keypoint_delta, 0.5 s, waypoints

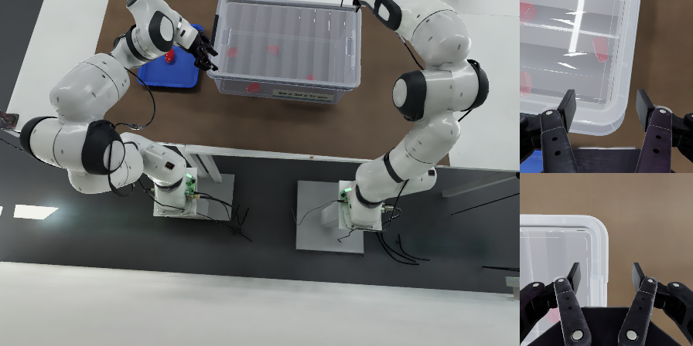R 426 946 920, 1 98 21, 100 1 -9, 63. L -158 953 687, 53 84 0, 4 -3 -100, 61. Camera 1180, 1 97 26, 100 -1 0

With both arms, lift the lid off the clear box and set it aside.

R491556510510498511501496509 L512557488503492482528486490
